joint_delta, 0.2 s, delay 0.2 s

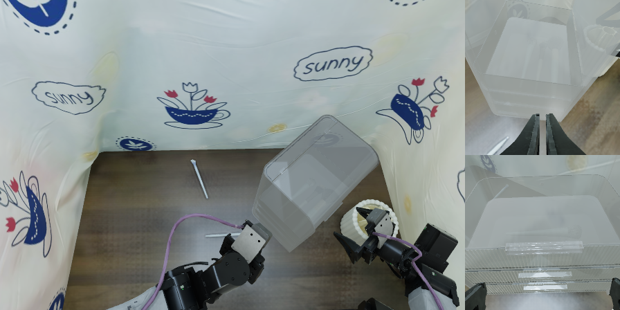R joints -32 49 25 -32 -62 -52, 234 -282 180, 69 60 -39, 66 -75 0, 90. L joints -68 76 45 1 -17 -18, 192 -47 224, 57 -68 -46, -71 -69 15, 5. Camera 60 40 938, 45 -3 -89, -3 -100 2

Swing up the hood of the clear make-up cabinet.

R499503501493502498500 L418556510645418560501
